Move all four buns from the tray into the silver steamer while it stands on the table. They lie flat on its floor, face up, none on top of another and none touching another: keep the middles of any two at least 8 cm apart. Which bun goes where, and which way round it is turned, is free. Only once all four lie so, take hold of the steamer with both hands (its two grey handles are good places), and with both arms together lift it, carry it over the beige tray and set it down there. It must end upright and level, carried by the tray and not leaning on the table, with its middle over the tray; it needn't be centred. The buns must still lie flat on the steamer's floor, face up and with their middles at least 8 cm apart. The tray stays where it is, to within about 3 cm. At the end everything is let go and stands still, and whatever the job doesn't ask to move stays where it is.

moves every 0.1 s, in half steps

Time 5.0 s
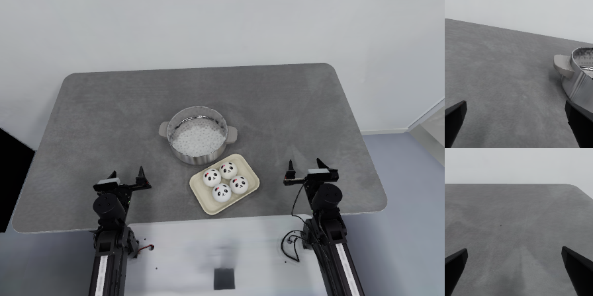C561 R573685341496523597600500505092 L420688333493527596598486511093

R490502498496494498500
R480504493494488496500
R455506486485472487500
R433512479477456483500
R411516472471442477500
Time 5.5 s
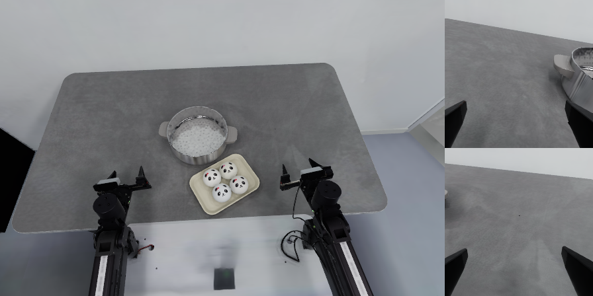C561 R564686338479534592597493524092 L420688333493527596598486511093

R399520467467436474500
R396518463465432472500
R398518463465434472500
R398518463467432473500
R400518463467432474500
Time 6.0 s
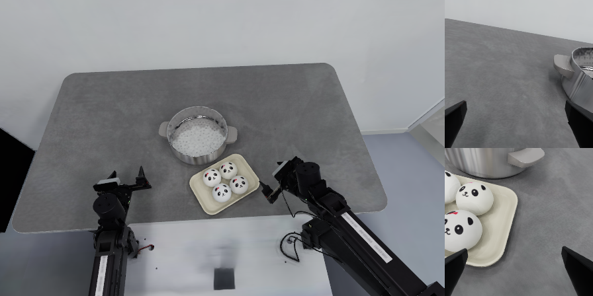C561 R540690330450565557568489573092 L420688333493527596598486511093

R409514466467436474500
R419512466469438477500
R441510473475450481500
R457510476479460487500
R477506483488478493500
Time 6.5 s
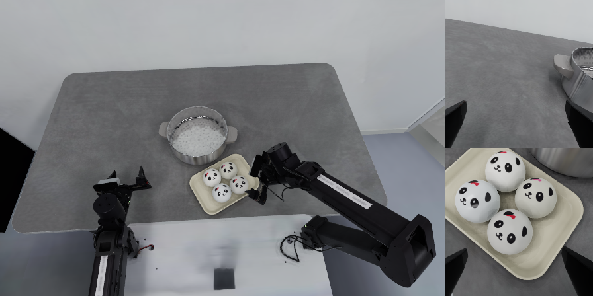C561 R526693325446582522535498594092 L420688333493527596598486511093

R489504487494488498500
R496502494
R496500496
R498500496
R498500496
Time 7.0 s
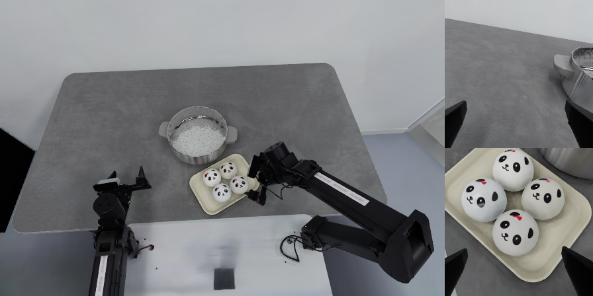C561 R524693324446583518530499595092 L420688333493527596598486511093

hold
hold
hold
hold
R494512504
R488526505500504500500
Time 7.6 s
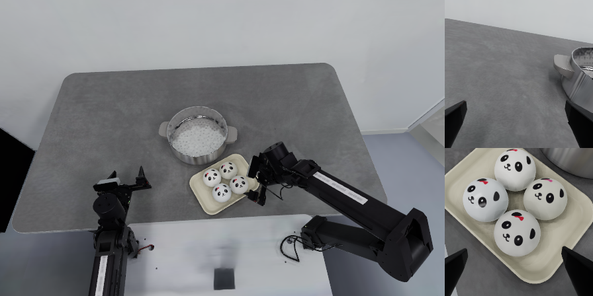C561 R524695323446583516530500595092 L420688333493527596598486511093

R477548511500506500500
R469564517502508500500
R471560519502508500500
R473548521504506502500
R481530517504504502500
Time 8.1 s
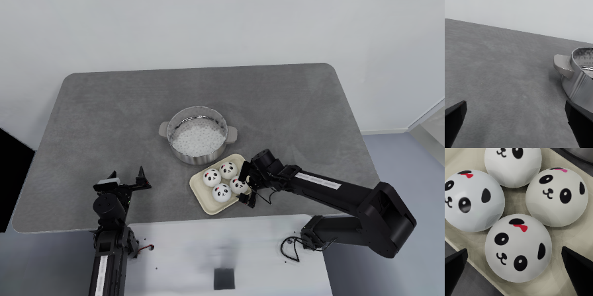C561 R518708325447583517532502595092 L420688333493527596598486511093

R487520511
R494508510
R498504506
R500502504502502500460
R502502504502504500460
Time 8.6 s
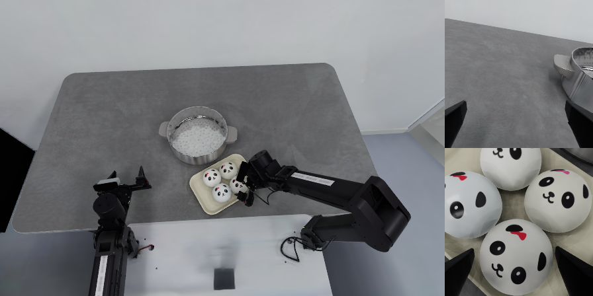C561 R517709326447583517532501595070 L420688333493527596598486511093

R502502504502502500461
R502502502502502500479
R502482502502502500480 L514500497496502500500
R504462502502502498480 L528502493494504502500
R496420510500500500480 L563502483486506503500
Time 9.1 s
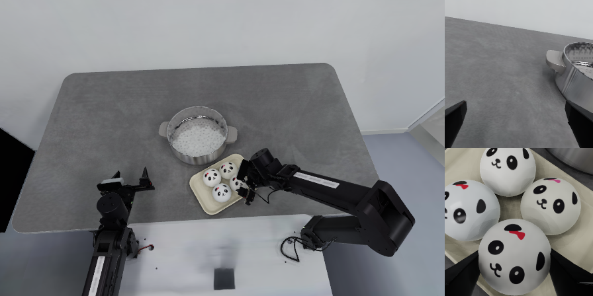C561 R517704327447582519533499594060 L426688332497531595599487507093

R489394516 L587504476478506507500
R466398541498496498490 L608504467472506509500
R447420558496494498490 L616504465472504509500
R424460581494492496490 L626502464472504507500
R410482594496492498490 L630504464470504505500
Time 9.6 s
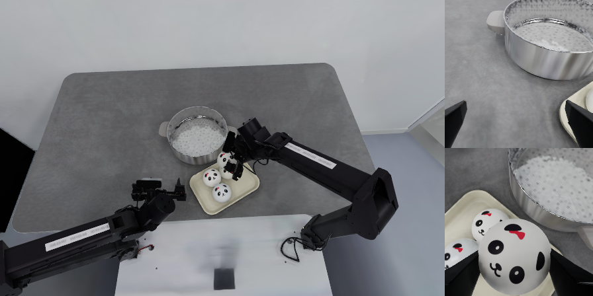C561 R503685343446582518531499595060 L456690324505554584600498495093

R403498602498490500490 L634506462468508503500
R403502604498490500490 L636508462466510504500
R403504602498490500490 L634512460464512506500
R405506600496492500490 L630514460464514508500
R418508582496492500490 L606514465467514511500
